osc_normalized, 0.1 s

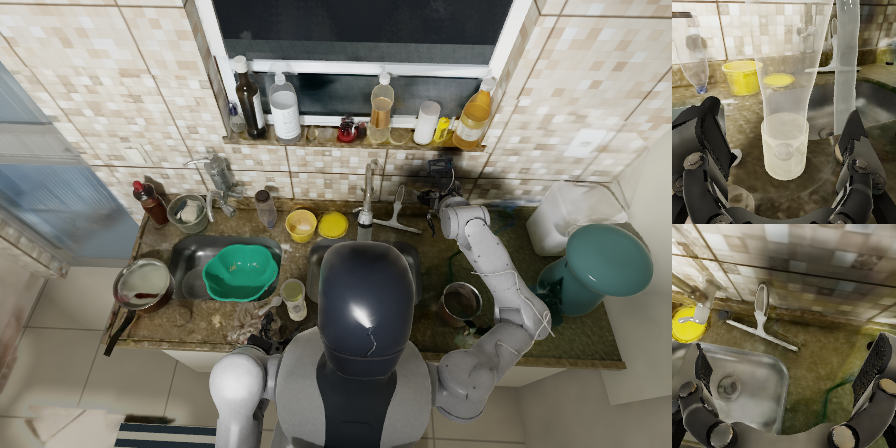R 557 -235 335, 81 13 -57, 16 -99 1, 121. L 210 199 121, 91 -34 22, -35 -94 1, 89. Camera -142 26 1286, 51 3 -86, 4 -100 0

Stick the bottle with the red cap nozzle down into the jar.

done
